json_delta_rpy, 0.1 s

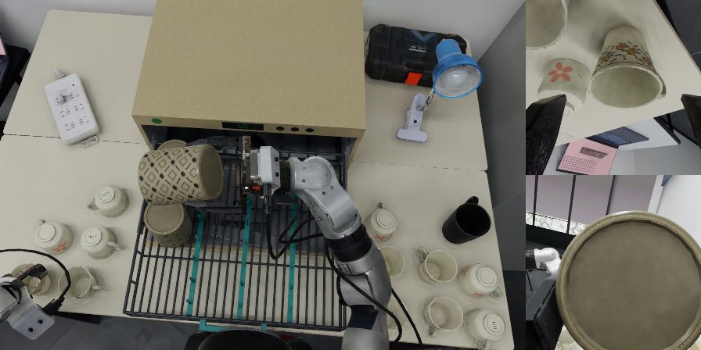R 310 93 408, -15 96 24, 97 9 23, 77. L 181 455 99, 28 27 -92, -73 68 -2, 82. Camera 78 -20 958, 40 3 -92, 7 -100 0

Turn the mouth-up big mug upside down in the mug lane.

{"right": {"grip": 0.75}, "left": {"position": {"x": 0.2, "y": -0.3, "z": 0.2}}}
